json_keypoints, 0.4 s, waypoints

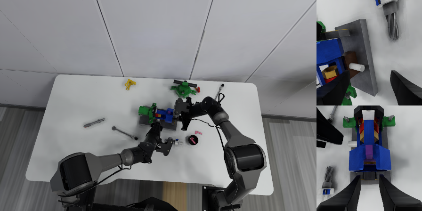R 359 -117 98, 7 53 -84, 99 -15 -1, 29. L 280 -17 69, 57 -14 -81, -76 28 -58, 70. Camera 58 -45 958, 38 3 -92, 5 -100 -1
{"right": {"points": [350.6, -180.8, 199.7, 334.5, -113.3, 98.7, 383.5, -120.8, 98.0]}, "left": {"points": [212.3, -1.0, 166.3, 245.7, -4.5, 42.7, 314.5, -30.1, 94.8]}}

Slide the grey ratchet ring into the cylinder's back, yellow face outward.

{"right": {"points": [350.0, -180.2, 201.3, 349.5, -114.6, 100.3, 369.2, -117.6, 100.3]}, "left": {"points": [212.3, -1.1, 166.3, 245.5, -4.4, 42.5, 314.7, -30.2, 94.8]}}
